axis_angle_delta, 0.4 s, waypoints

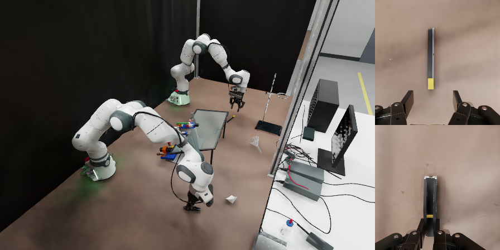R 621 -491 25, -24 -10 -97, 40 -92 -1, 16. L 534 554 76, -7 -23 -97, -98 22 2, 62. Camera 954 -1103 1122, -39 70 -60, 88 48 0

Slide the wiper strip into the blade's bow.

right position: 0.0 0.0 0.0; rotation: -0.87 -0.39 -0.30 0.1; gripper: 0.0
left position: 0.5 0.3 -1.1; rotation: -0.64 -0.76 -0.08 1.4; gripper: 6.2
